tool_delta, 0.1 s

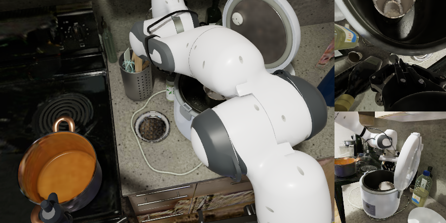R 18 824 656, 6 100 -2, -55 1 -84, 12. Camera 973, 0 86 52, 100 0 0

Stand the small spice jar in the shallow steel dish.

R499498509499496497530
